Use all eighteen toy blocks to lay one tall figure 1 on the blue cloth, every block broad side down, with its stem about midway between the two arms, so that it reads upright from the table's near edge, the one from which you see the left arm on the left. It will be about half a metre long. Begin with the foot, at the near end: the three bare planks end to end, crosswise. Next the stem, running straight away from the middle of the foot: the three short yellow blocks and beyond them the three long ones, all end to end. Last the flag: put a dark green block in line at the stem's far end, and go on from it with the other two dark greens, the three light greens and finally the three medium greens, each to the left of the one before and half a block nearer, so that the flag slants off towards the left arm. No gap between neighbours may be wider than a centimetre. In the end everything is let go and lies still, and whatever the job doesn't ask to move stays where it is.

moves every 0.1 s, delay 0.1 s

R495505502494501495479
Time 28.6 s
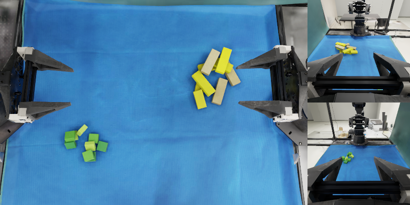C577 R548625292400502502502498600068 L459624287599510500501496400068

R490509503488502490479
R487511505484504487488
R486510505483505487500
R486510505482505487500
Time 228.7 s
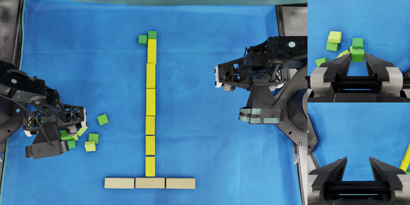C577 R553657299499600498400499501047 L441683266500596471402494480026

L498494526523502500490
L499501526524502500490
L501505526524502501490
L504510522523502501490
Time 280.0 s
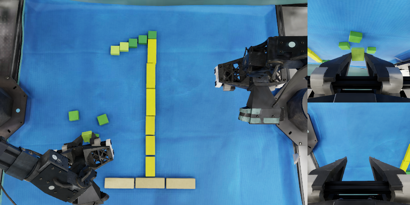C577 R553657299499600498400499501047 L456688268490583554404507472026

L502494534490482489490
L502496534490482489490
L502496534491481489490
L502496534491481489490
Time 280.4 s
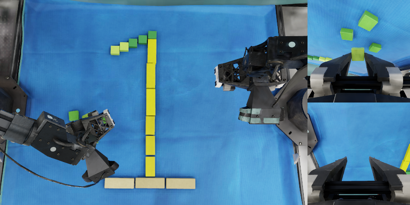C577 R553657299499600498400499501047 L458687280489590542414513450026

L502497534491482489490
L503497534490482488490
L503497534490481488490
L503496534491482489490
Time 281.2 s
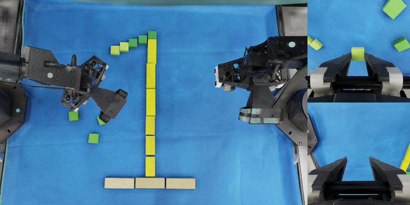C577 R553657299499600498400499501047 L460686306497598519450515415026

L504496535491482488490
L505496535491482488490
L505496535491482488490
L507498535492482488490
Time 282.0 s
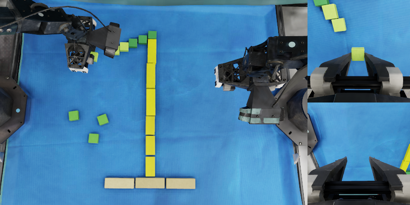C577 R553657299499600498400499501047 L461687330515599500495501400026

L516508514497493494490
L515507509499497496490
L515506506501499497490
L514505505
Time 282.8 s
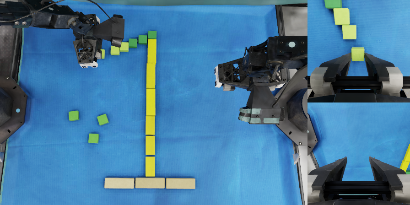C577 R553657299499600498400499501047 L465694334519598498502498400026

L511500503
L510497503
L509497503
L509497503
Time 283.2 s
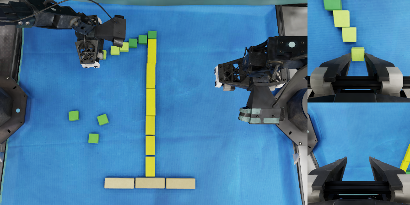C577 R553657299499600498400499501047 L466695334519598498503497400026

L509496503
L509496503
L507497502
L504499500
L502499500
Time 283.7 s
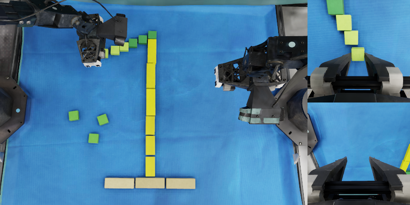C577 R553657299499600498400499501047 L467694335521598499502498400026

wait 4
L501503500
L502506499
L502504499500500500522
L501502499500500500522
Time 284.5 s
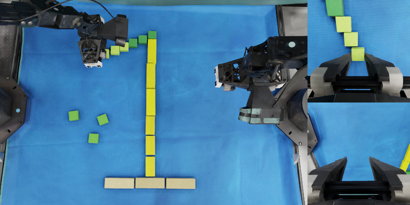C577 R553657299499600498400499501047 L468695335521598499502498400032

L500500500500500500515
hold
hold
hold
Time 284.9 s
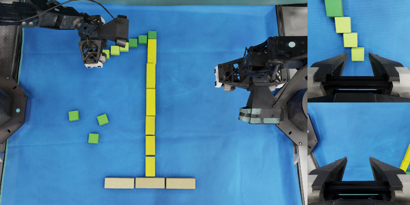C577 R553657299499600498400499501047 L468695335521598499502498400047

hold
L499488499
L497476497
L496470485501500501500
L497471474502500501500
L496476465501501502500
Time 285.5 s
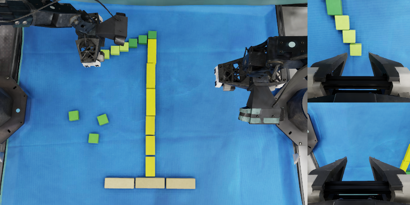C577 R553657299499600498400499501047 L468688331520598499503499400047

L494486460500502504500
L492492458500501504500
L492495457500501504500
L493496471500501503500
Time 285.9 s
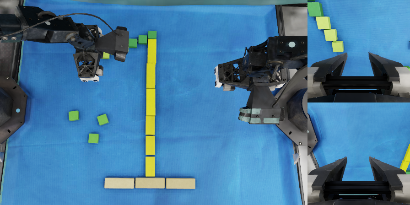C577 R553657299499600498400499501047 L467684317516599499501499400047

L493497471501501503500
L491497468501500504500
L491497458500501504500
L493497471500502503500
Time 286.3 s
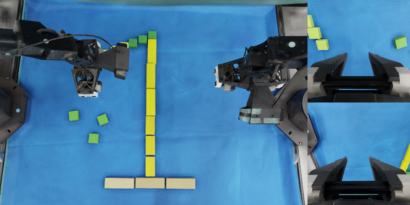C577 R553657299499600498400499501047 L467683306512599499501499400047

L493497473500501503500
L491498469501500504500
L492497460501501504500
L493498471501502503500
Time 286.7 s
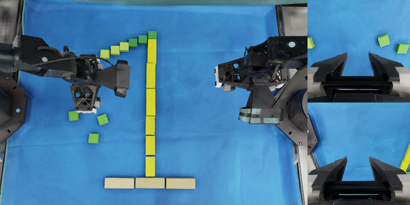C577 R553657299499600498400499501047 L466682294509600499500499400047

L492498473500501503500
L493497470500500503500
L493496460501501504500
L496496473
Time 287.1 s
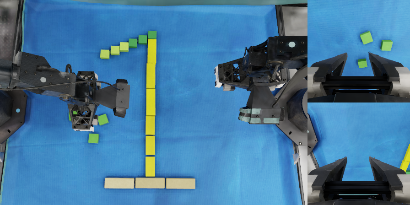C577 R553657299499600498400499501047 L464682283504600499500499400047

L498497474501501502500
L499499475500500502500
L498501471500501503500
L497502474501501503500
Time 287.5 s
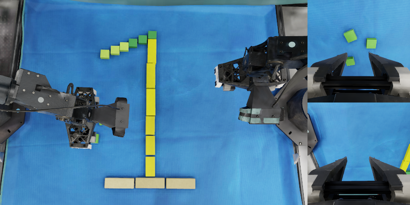C577 R553657299499600498400499501047 L463682273502600499498499400047

L498502484
L499506491
L500510496
L500511498
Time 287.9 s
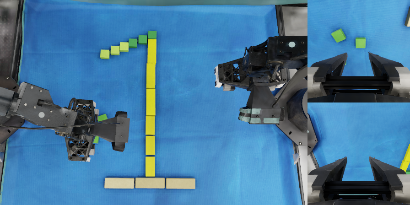C577 R553657299499600498400499501047 L463683268501600499498499400047

L499511498
L497511499
L497511499
L495512499501500502500
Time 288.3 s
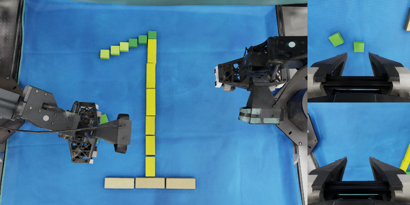C577 R553657299499600498400499501047 L465686267502600499498499400047

L494511500
L493509501
L493506501
L494505502
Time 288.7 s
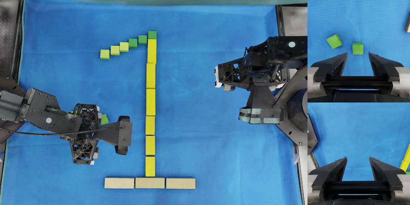C577 R553657299499600498400499501047 L465687267502600499497499400047

L494505502
L494504502
L494504502
L495503502
L497502502
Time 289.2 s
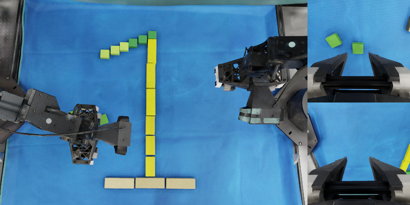C577 R553657299499600498400499501047 L463688267501600499498499400047

L498501501
hold
hold
L500507501
L499512501500501501500
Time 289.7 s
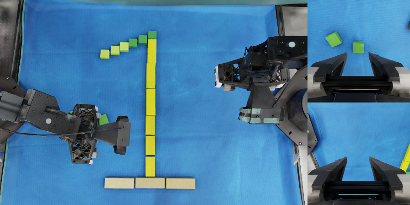C577 R553657299499600498400499501047 L463689267500600500498500400047

L499511501
L500510500
L500510500
L500509500
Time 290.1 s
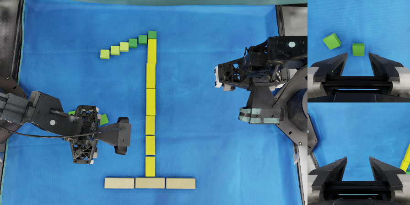C577 R553657299499600498400499501047 L463693267499600500498500400047

L499509500
L499506500
L501506500
L501507500
